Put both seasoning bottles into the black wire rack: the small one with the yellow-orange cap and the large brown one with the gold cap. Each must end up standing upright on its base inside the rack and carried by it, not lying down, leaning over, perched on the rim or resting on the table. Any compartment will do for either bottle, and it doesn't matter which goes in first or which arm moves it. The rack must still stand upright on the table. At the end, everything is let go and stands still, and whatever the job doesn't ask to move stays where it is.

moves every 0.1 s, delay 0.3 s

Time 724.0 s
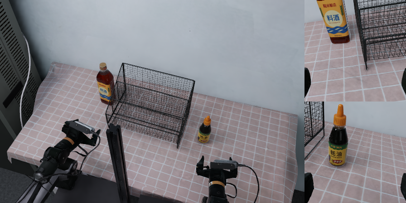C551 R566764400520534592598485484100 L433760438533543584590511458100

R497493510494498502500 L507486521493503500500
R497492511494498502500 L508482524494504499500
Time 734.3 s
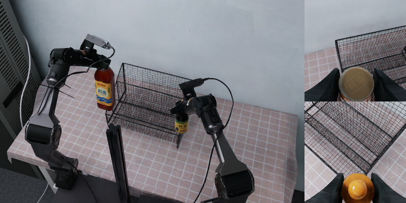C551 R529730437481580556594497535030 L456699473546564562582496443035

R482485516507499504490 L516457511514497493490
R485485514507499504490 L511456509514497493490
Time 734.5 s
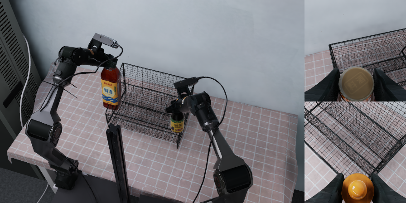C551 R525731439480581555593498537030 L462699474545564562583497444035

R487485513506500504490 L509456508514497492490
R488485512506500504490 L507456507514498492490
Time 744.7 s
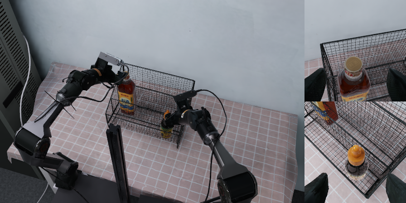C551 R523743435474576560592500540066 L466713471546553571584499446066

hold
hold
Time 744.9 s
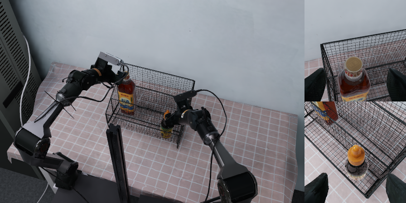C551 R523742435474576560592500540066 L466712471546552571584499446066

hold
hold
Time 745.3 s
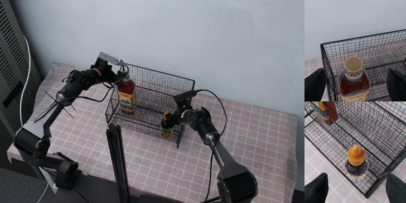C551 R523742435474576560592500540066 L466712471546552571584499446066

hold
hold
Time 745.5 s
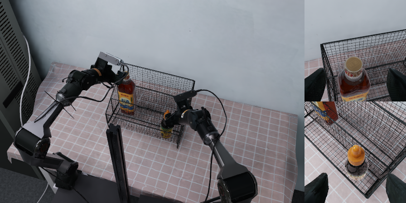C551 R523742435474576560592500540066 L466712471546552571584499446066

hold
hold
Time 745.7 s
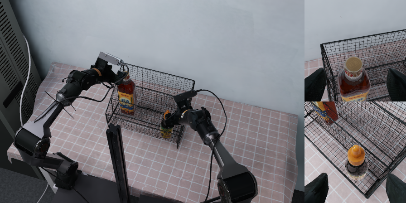C551 R523742435474576560592500540066 L466712471546552571584499446066

done
